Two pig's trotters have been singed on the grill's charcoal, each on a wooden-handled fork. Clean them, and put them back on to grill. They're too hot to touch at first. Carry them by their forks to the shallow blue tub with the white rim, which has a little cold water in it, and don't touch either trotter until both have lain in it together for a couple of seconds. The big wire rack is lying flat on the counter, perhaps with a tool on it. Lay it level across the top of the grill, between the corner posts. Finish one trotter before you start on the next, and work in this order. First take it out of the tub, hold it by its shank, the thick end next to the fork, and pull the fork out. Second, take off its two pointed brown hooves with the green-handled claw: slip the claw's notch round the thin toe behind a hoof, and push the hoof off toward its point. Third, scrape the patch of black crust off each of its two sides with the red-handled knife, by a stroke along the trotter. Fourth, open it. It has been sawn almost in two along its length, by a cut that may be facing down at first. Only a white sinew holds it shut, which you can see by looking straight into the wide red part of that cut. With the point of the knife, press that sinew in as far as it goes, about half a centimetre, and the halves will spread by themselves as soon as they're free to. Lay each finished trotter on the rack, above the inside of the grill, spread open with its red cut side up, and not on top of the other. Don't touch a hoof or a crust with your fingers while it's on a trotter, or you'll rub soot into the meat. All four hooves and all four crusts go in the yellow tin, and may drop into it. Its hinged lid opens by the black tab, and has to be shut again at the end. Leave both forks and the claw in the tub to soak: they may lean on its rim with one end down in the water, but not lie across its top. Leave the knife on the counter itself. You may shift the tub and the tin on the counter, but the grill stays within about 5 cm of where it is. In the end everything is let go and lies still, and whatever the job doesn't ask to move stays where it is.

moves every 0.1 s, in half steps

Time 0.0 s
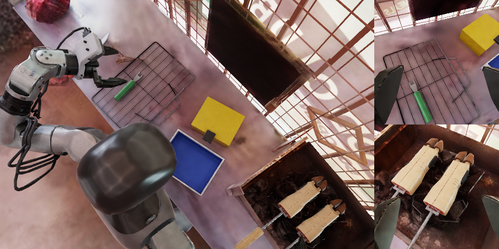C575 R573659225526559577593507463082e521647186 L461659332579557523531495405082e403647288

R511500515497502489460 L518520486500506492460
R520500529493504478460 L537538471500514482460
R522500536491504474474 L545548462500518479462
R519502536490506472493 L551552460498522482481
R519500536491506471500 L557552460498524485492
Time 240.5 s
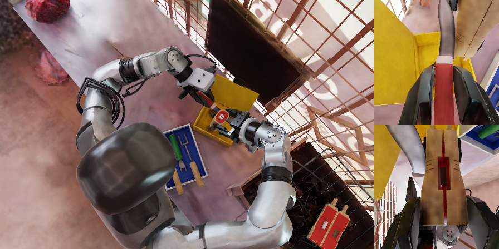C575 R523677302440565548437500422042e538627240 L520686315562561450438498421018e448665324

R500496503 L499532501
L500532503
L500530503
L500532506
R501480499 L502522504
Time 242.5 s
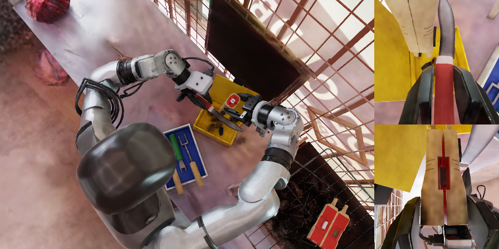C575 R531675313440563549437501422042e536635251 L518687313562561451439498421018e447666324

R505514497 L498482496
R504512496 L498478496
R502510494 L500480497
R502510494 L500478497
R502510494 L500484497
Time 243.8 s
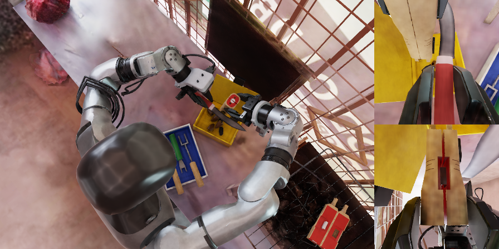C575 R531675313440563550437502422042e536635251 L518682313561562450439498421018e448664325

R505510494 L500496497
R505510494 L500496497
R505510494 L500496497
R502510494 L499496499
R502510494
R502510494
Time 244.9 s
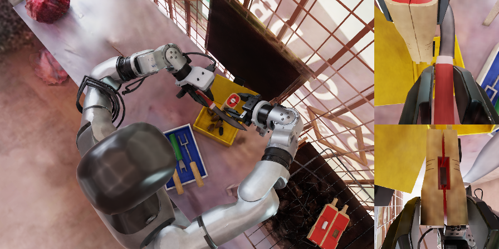C575 R531675313440563550437502422042e535635251 L519681313561561449437498422018e448663325

R504510493 L513502522507500504490
R504508493 L508514515506500502490
R504508493 L505524512
R502510491 L502530510
R501510493 L500532508
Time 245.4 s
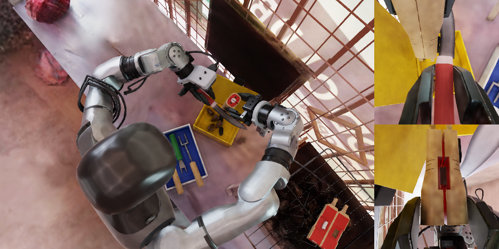C575 R531675313441563550436502423042e536635251 L520683315560562449436499423018e450663325

R501510493 L500532508
R502508494 L500532508
R501506496 L498538509
R501506496 L496538507
R500506494 L497534503
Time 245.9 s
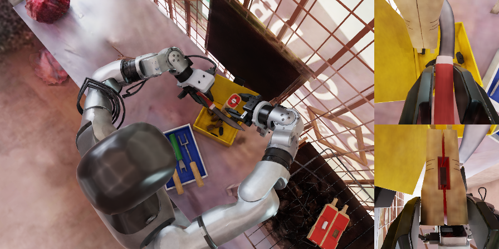C575 R532676313441564550437502423042e536635251 L519689315560562450436499423018e448666324

R500506494 L496534502
R500506494 L488510487
R500506497 L480484474
R501506496 L483478477
R503506497 L492486485
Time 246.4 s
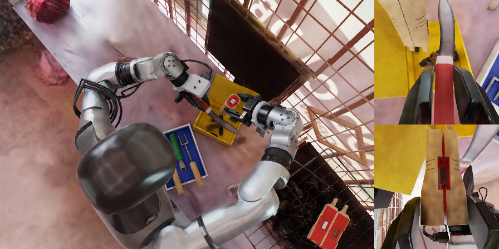C575 R531676313440563549437501422042e536635251 L517689313560563452437501422018e445666324

R503504497 L498498496
R503504497
R503504497 L499504501
R503504497
R503504497
R503504497
R503504497
R503504497
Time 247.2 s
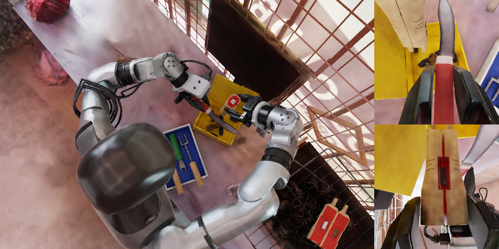C575 R531676312441564549437501422042e536635251 L517689312560563451437500422018e445666324

hold
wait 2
R502474504506508505490 L477496520
R503446511511514512490 L455490538
R501422517514520518490 L441482552
R495442517511512512490 L465480530
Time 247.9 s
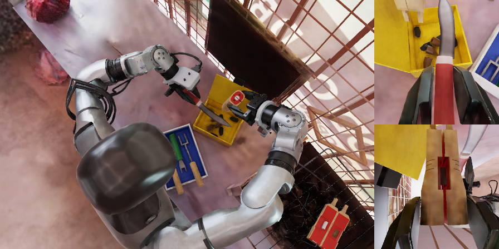C575 R533669313442558556431501428042e536631248 L509689319560565453438500421018e439663323

R497440516511514515490 L465480530498502493490
R496432520512516519490 L457480534495500493490
R496422520515518519490 L450480541497498495490
R494420522515520522490 L464476532492494488490
R493416523516524525490 L472478523489492482490
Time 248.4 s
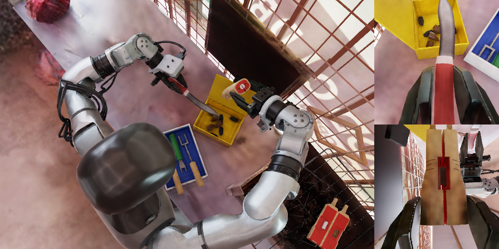C575 R533657316444548567423498437042e536627245 L500687326562562452439499420018e432661322

R493430520514518520490 L481482515491492484490
R489432522514520523490 L491480508487488478490
R486430525516522527490 L496484499481482473490
R482430527519524533490 L496486496475478467490
R475438528519524536490 L498480496477478466490
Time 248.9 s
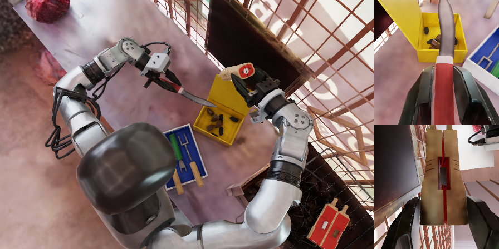C575 R532642321451528583413487453042e536623241 L496686327578542454451496413018e425666316

R469456529521522537490 L498478496478478467490
R463466529522522538490 L497480495478478467490
R459478528525520535490 L495482493478478467490
R455484527525522535490 L494482495477478469490
R455480524526524534490e514538505 L493484493477478469490
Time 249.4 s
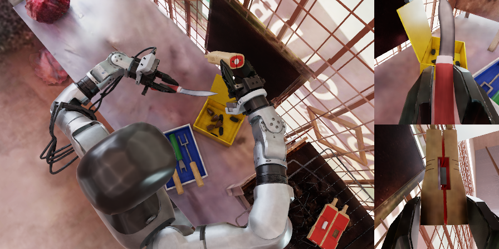C575 R526640327464506593411469468042e538626239 L495684326592516465466489407018e421673307

R453474523526526534490e511538512 L493484493477478469490
R453464517525526533490 L490482494476476470490
R451460513524524530490 L487480494474476472490
R458466508522524533490 L483474493472480475490
R459472504522524536490 L478470491470482476490
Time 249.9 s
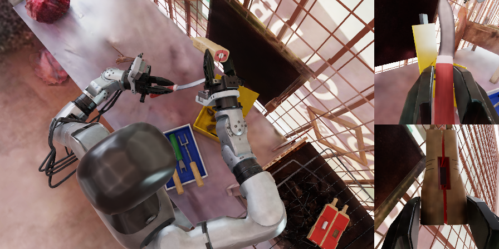C575 R518638331486489598415450482042e538633244 L492681326598491482481477405018e418679296

R460474502521522537490 L478466489467482476490
R462476501522522538490 L479468484466482475490
R476476497517514526490 L483462480467482474490
R487476494512506513490 L484458475469484475490
R501480493507502504490 L492468479478490483490
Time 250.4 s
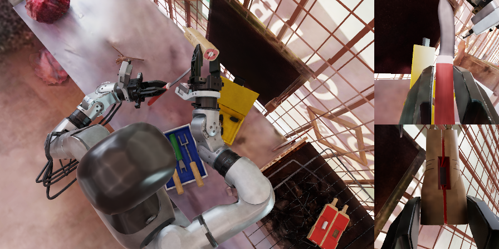C575 R513637332502481598424436489042e535638252 L488674324596472501489458410018e415681286

R494484495507498501490 L495470479484496488490
R491484495507496501490 L496474480487498491490
R490484496507496501490 L495474479487498491490
R490486496507496501490 L496478483488498492490
R490486496507496501490 L496480483490498494490
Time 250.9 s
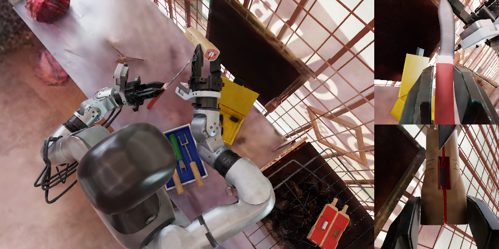C575 R513637332503480598424436489042e535638252 L487669322594467507490452413018e414680281

R490486496506496502490 L495484485490498494490
R490486496506496502490 L496484483490500494490
R490486496506496502490 L498484485490500494490
R490486496506496502490 L498488487491500495490
R490486496506496502490 L498494490494500498490
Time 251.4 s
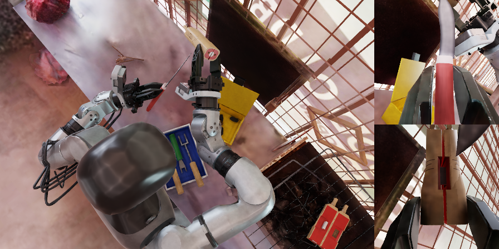C575 R513637332502479598424436488042e535638252 L486666320593464510490449415018e413679279

R490488496 L500498492
R491492498 L500500492
R496496499 L500500492
R496498499 L498500493
L498500493
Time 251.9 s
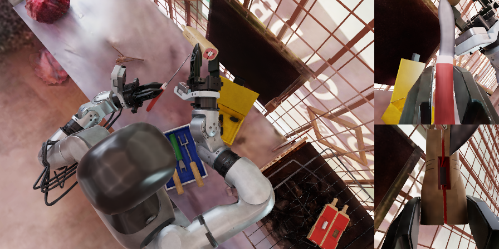C575 R512636332501478598424436487042e535638252 L486666320593464511490449415018e413679279

L500502492
L500502492
L500502492
L500502492
L500502492
L500502492
L501500493
L500500494
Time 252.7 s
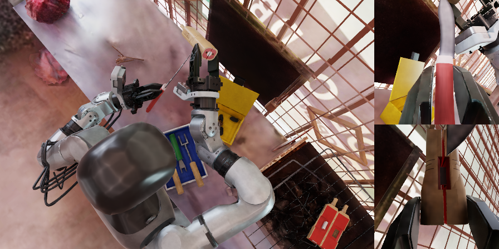C575 R512635331501478597424436486042e535638252 L486666320593464511490448415018e413679278

hold
hold
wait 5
L502496504
L503492508500502503490
L505492507
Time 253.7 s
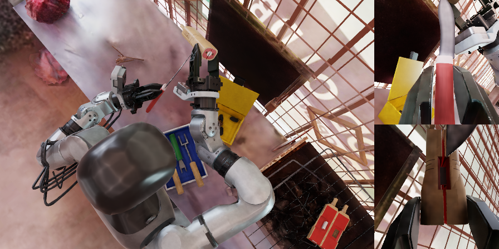C575 R512635331501478597424436486042e535638252 L486666319593465510489447416018e412678279

L505490510
L505488512
L505490510
L503490511501500501490
L505490512502500504490
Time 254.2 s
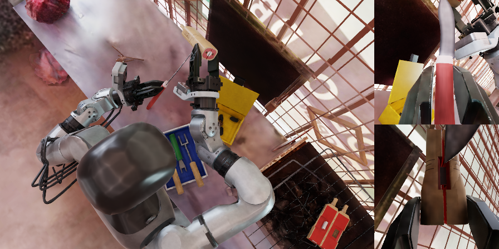C575 R512635331501478597424436486042e535638252 L487664321593465509489447416018e412678281

L503492511
L505492510
L506490508
L509488508
L509486508
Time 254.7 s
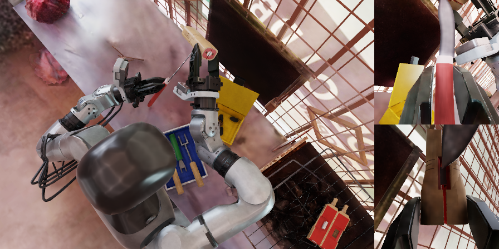C575 R512635331501478597424436486042e535638252 L488662322594466509489447416018e412677284

L509486508
L509486508
L508486509
L509486511
L509486511
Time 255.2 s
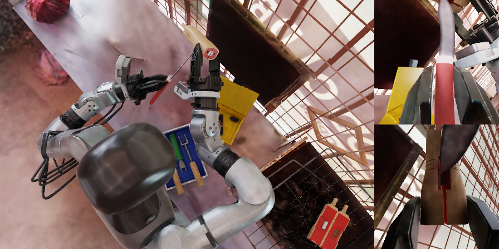C575 R513635331502477597425436486042e535638252 L490660323594467509489446416018e412677286

L509486511
R497502500 L509486511
R497502500 L509484511
R494504500 L508482512
R490506502 L508482512
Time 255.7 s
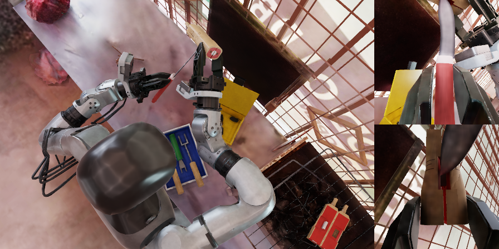C575 R515634331504475597424436487042e535638252 L492658324594468507488446417018e413677289

R487508502 L505484512
R485510502497496497490 L502488513
R483510501496494499490 L496494510503496497490
R483510501496494499490 L493498507504496498490
R483510501496494499490 L489504506504496498490
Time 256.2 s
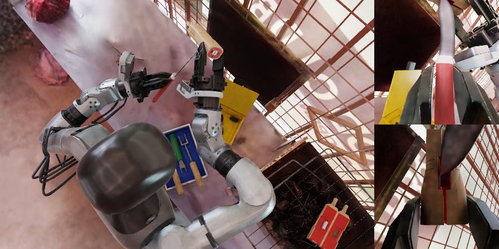C575 R515633331505475597424436487042e535638252 L492658324594468507488445417018e413677290

R483510501497494497490 L488506505504494498490
R485510502497496497490 L489506503504496498490
R490506502 L490508502504496498490
R494504500 L490510499
R497504500 L490510499
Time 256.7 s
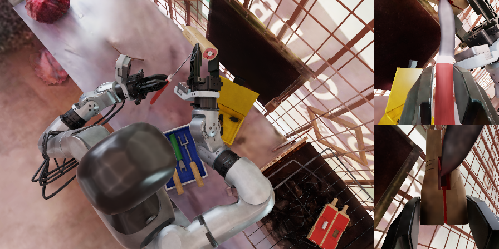C575 R512635331501477597424437486042e535638252 L490660323594466509488446417018e413678287

L490510499
R504498501 L490512499
R506498500 L490514499
R506496500 L490514499
R506496500 L490516499
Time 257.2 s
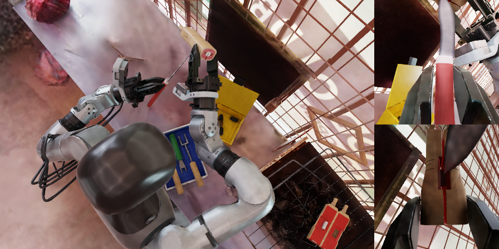C575 R511636331500478598424437486042e535638252 L488662322593465509488446417018e412678283

R506496500 L490516496
R506496500 L490516496
R506496500 L490516496
R506496500 L490516499
R506496500 L490516499
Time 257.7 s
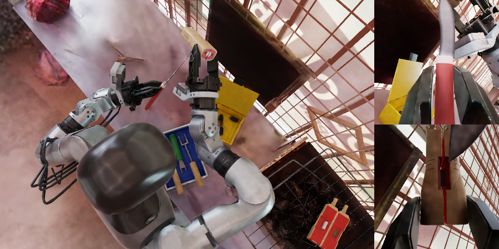C575 R512636331501478598424436486042e535639252 L485665320593465509488446416018e412677281

R504496501 L494512500
R503496500 L499508501
R503496500 L500506503
L499506504
L499504504
